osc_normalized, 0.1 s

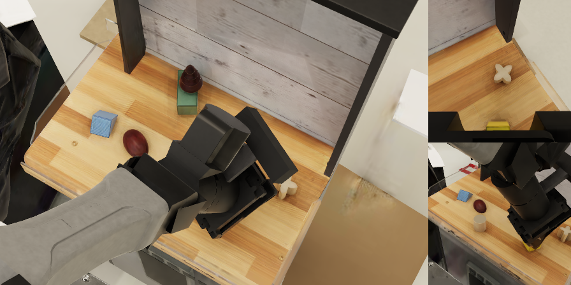R 330 -76 18, 49 -29 -82, -50 -87 0, 26. Camera 82 -197 841, 36 21 -91, 50 -87 0

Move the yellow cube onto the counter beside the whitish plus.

[0.000, 0.000, 0.000, 0.000, 0.000, 0.000, -0.33]
